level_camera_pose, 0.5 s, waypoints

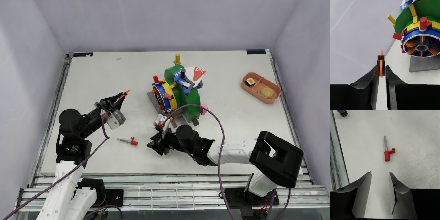R -75 855 359, -90 28 35, 39 13 91, 30. L -166 660 443, 74 -5 68, 50 71 -50, 11. Camera 971, -2 86 51, 100 2 0
R481714340410528535539513591030 L459665361574495568550571450011

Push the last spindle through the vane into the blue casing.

R472727345407523529529493596029 L460670361584495555529589464000
